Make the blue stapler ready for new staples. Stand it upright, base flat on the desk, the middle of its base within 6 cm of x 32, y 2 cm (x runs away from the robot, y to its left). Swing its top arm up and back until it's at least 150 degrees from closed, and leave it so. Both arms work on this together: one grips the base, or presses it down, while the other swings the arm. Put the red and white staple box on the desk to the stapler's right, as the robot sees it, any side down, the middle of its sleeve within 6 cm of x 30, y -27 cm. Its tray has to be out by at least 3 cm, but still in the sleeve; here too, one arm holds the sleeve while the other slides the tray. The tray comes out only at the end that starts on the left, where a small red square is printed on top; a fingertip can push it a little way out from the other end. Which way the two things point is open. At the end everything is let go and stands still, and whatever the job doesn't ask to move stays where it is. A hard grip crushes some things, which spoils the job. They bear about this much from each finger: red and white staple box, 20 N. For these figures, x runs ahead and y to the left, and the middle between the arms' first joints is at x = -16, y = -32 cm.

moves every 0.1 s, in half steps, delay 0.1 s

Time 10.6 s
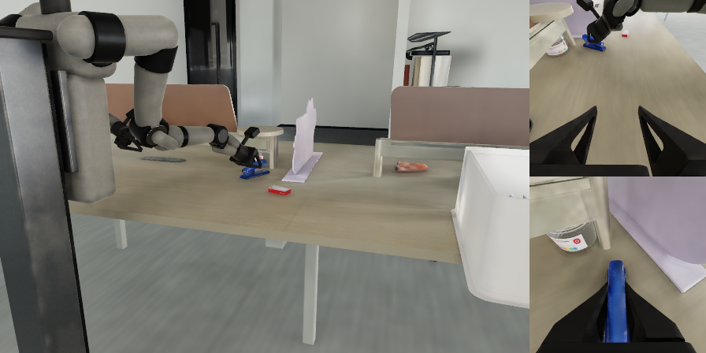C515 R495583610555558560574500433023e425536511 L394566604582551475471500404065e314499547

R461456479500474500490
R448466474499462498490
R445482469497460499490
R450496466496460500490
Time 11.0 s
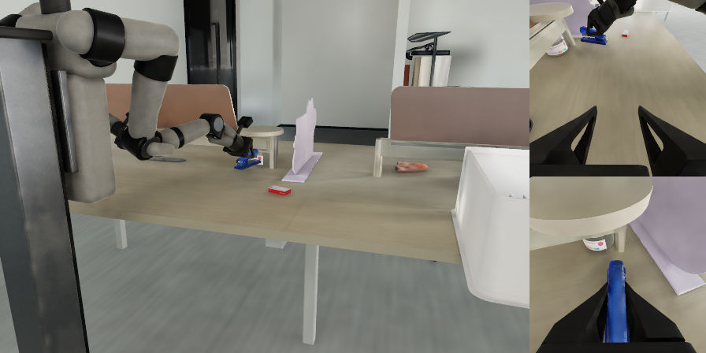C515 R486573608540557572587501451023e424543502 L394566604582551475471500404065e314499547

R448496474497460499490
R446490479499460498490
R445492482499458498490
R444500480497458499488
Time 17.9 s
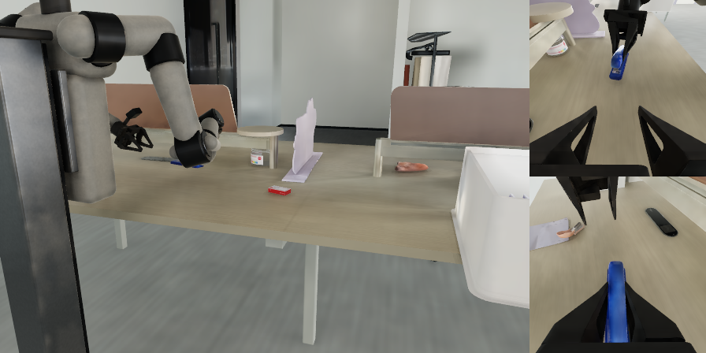C515 R426570594428558539548502588023e461540483 L394566604583551475471500404065e314499547

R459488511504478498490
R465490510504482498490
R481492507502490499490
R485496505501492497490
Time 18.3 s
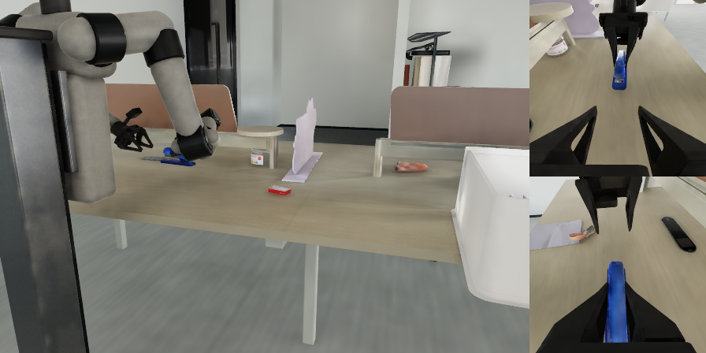C515 R419569595423556530538502592023e460538489 L394566604583551475471500404065e314499547

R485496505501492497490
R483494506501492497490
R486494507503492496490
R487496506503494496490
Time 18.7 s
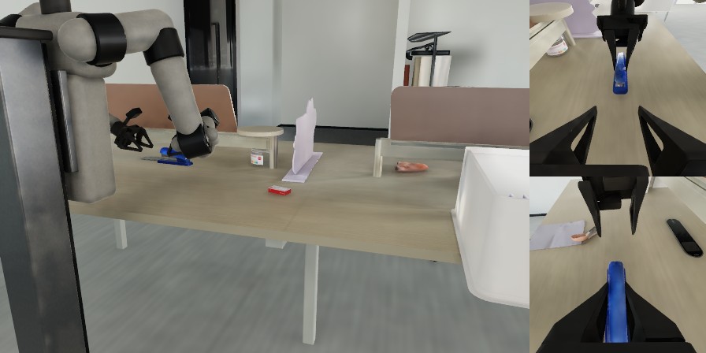C515 R416569596422557527534502594023e460537491 L394566604583551475471500404065e314499547

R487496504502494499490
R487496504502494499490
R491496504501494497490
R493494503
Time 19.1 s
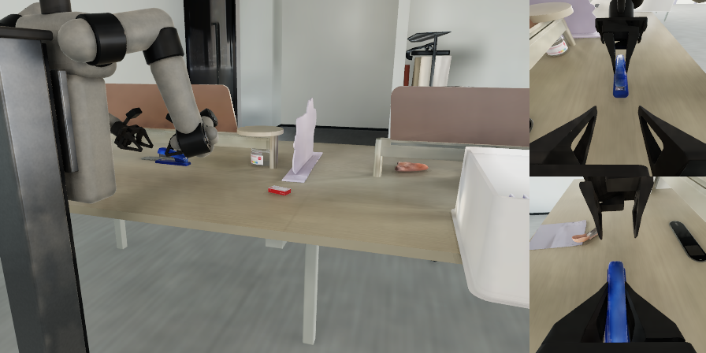C515 R414570596421557525531502595023e459537493 L394566604583551475471500404065e314499547

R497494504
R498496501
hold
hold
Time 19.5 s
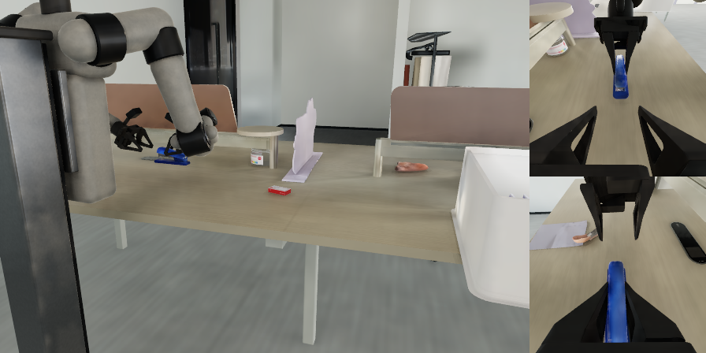C515 R414569597422557525531502595023e459536493 L394566604583551475471500404065e314499547

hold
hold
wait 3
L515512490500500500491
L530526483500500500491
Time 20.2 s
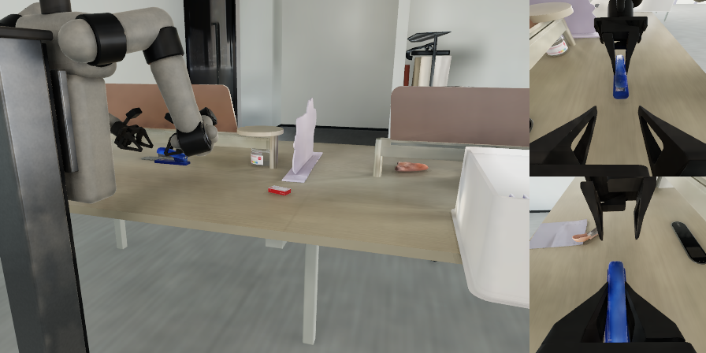C515 R414569597422558524530501595023e459536493 L394566604583550475471500404062e314500547

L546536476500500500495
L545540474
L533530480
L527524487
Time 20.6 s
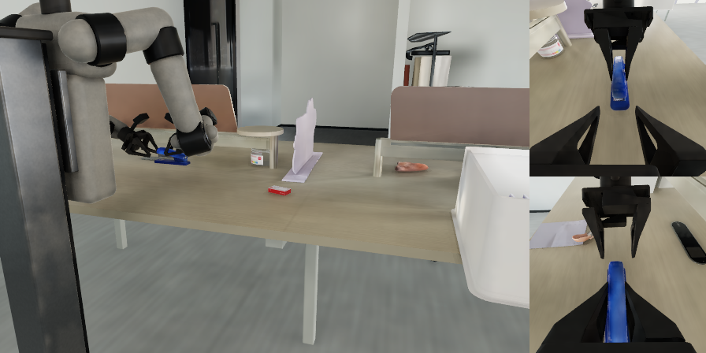C515 R414569597422558524530501595023e459536493 L403572600583550475470501404055e317504547

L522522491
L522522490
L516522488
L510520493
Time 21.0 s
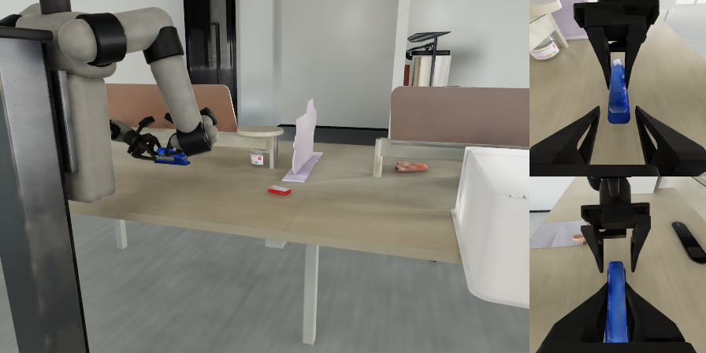C515 R414569597422558524530501595023e459536493 L408574598583550475470501405055e319506548

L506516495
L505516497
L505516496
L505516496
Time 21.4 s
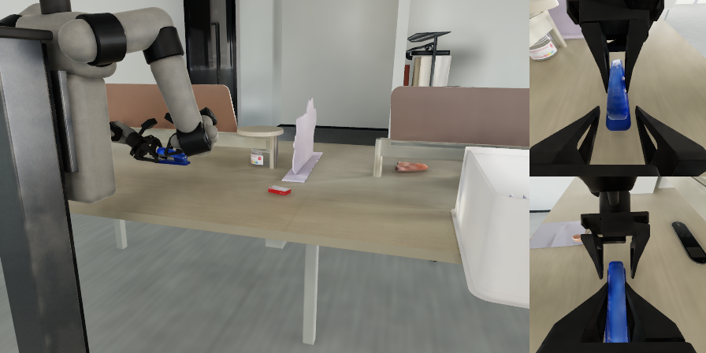C515 R414569597422558524530501595023e459536493 L410575597583550475470501405055e320507548

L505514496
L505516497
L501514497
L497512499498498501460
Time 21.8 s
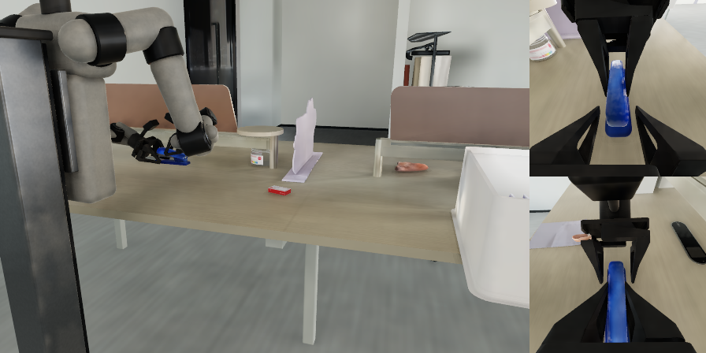C515 R414569597422558524530501595023e459536493 L412576597583549474470501405055e321508548

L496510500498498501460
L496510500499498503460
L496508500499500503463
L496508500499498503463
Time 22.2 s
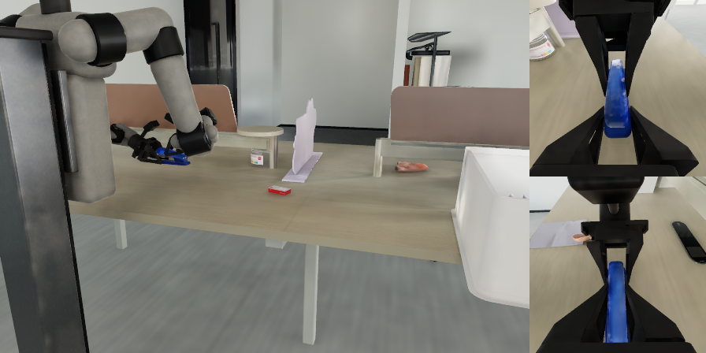C515 R414569597422558524530501595023e459536493 L411577597583549474470501405038e321509548

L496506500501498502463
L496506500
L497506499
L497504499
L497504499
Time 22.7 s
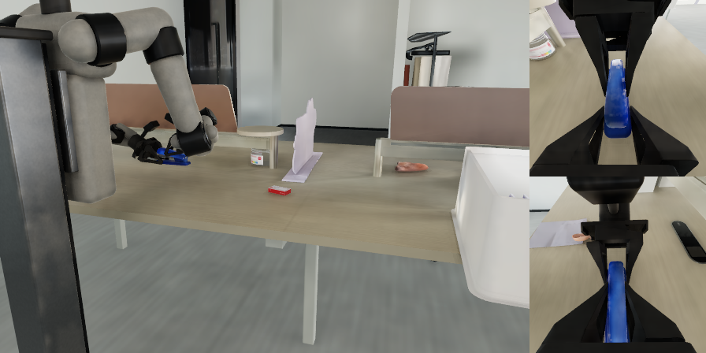C515 R414570597422558524530501595023e459536493 L412577597583550475471501404038e321509548

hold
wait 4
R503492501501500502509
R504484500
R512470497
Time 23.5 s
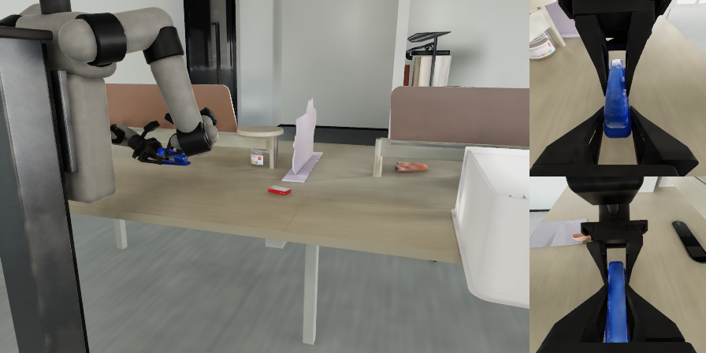C515 R414569596422558524531501595023e460536493 L412577597583550475471501404038e321509548

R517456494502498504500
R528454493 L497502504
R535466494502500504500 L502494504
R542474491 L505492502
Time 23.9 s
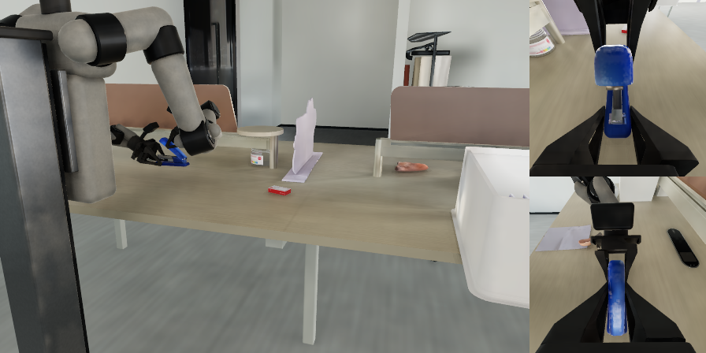C515 R417561595420555524529500596023e462535492 L411578597583551476471501404038e321509548

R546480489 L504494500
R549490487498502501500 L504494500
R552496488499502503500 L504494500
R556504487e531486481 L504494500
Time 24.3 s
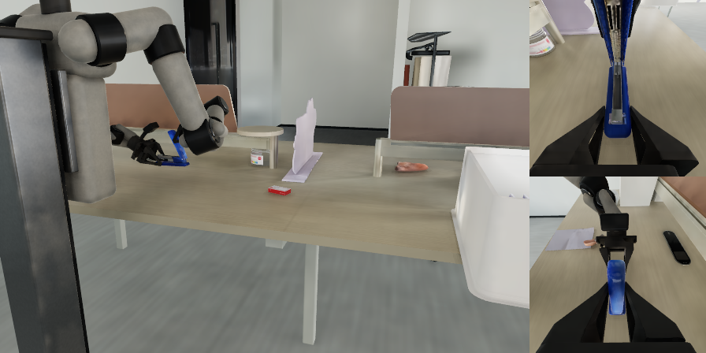C515 R425556593418553523528501596023e466534490 L411578597583551476471501404038e321509548

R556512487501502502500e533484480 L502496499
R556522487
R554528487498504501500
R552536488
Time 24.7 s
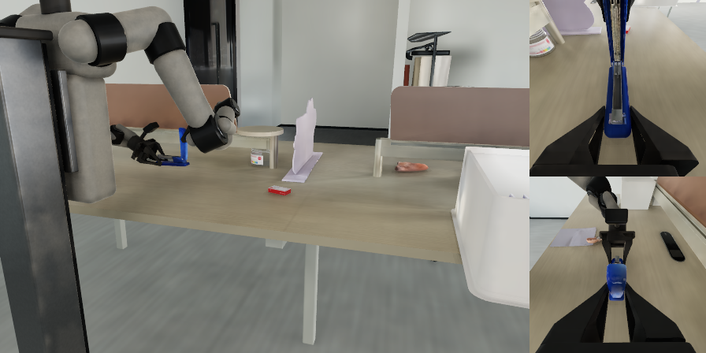C515 R433556591417550524527499596023e470532487 L411578597583550476472501404038e321509548

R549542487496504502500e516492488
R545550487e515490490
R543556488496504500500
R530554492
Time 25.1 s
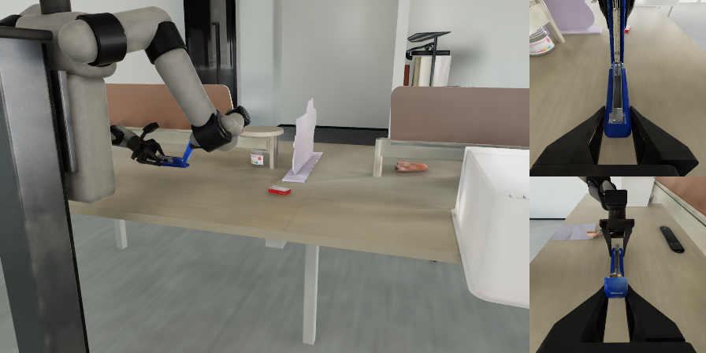C515 R439563589416549524527499596023e471531486 L410579597583551476472500404038e321509548

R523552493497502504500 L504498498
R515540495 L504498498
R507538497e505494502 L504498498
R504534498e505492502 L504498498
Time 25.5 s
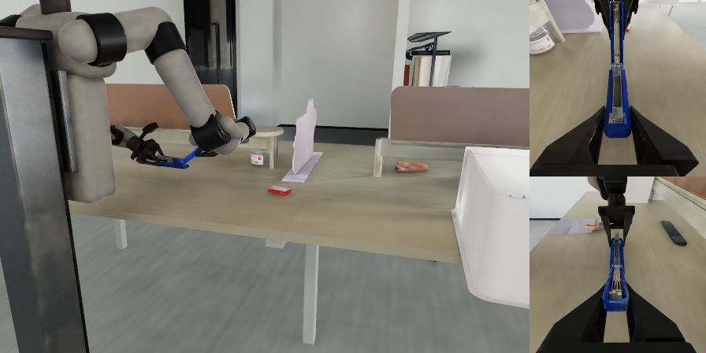C515 R442569588415547524528500596023e471532486 L410579597582551476472500404038e320509547

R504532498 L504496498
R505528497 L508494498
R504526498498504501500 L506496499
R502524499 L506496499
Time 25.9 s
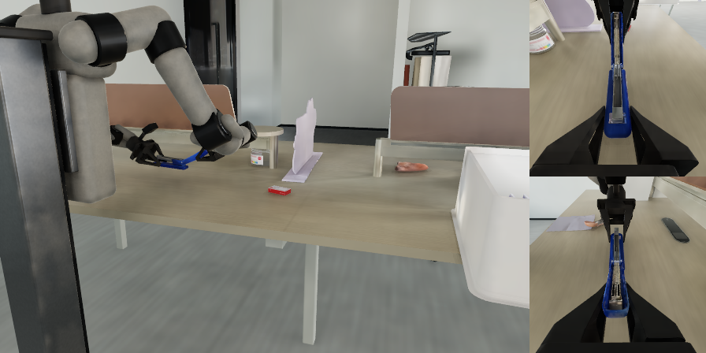C515 R443572588415547524528500596023e471531487 L409579597582551476472500404038e320509547

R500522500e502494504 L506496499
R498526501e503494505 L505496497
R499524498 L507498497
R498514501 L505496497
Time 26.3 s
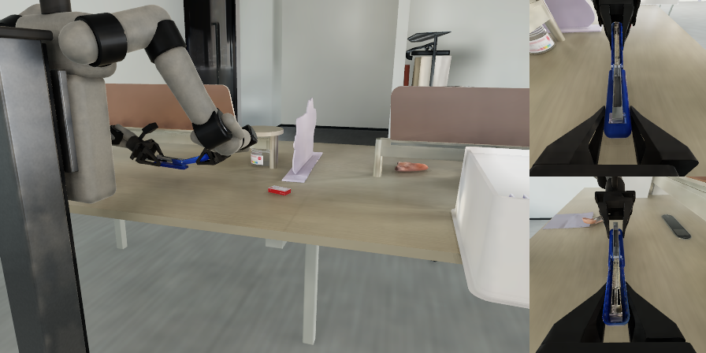C515 R443575588416548525529500596023e471530487 L410579597582551476472500404038e321509547

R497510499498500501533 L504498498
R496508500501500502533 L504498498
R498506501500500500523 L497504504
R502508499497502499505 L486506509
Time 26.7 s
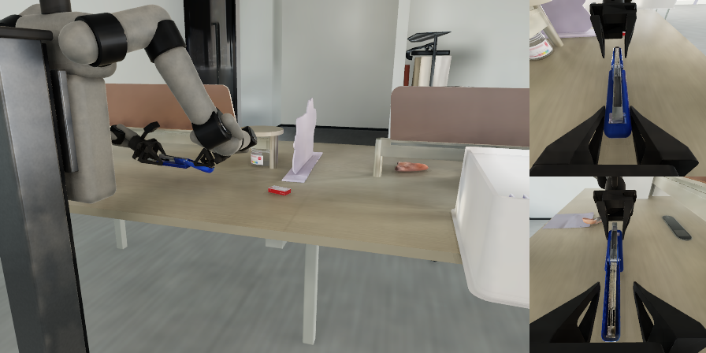C515 R442575588415547525528499596055e471530488 L412578596583549474470501405038e321509548

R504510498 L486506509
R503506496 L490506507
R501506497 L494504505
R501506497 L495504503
